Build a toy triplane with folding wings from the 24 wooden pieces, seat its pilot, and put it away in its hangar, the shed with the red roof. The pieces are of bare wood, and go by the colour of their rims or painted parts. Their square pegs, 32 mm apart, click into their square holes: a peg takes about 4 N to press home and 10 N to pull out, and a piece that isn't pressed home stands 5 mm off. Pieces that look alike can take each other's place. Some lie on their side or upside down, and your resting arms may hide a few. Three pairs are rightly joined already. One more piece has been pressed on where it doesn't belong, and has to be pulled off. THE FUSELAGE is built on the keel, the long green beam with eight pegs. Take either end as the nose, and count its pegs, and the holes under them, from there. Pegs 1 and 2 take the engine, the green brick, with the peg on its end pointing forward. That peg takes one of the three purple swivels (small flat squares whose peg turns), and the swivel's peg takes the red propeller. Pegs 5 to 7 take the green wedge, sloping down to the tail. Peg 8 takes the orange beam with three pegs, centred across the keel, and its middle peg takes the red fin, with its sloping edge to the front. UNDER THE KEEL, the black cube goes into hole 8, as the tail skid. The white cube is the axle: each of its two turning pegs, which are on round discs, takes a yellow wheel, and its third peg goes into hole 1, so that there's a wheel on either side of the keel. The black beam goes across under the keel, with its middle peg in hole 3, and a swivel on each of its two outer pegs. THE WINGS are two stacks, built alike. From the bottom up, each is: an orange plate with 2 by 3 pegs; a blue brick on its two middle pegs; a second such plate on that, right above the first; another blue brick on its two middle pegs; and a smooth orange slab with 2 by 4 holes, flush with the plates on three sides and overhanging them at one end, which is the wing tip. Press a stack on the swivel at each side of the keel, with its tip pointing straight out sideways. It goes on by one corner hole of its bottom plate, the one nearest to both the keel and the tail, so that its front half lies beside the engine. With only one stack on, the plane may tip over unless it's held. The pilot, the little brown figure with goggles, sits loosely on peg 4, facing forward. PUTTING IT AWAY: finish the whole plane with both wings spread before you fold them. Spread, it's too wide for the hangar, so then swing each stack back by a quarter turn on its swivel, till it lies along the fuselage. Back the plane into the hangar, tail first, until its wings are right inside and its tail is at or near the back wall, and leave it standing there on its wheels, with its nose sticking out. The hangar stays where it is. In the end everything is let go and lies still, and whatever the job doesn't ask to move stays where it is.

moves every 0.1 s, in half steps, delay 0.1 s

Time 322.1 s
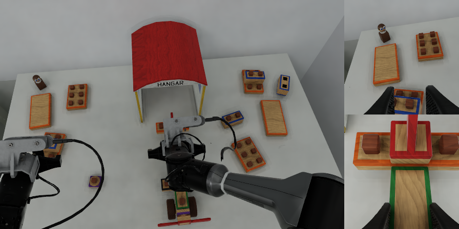C559 R500677328494578562600500510031 L416650318485545588599513511027

L564512527509530491500
L572514520507532489500
L579514516506534485500
L565510511505528486500
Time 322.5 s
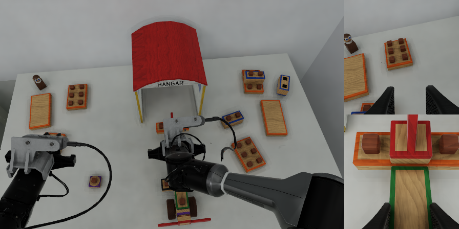C559 R500677328494578562600500510031 L426654323502543590599508494027

L570510505504530484500
L578514500504532482500
L564508499502524484500
L569508493502526482500
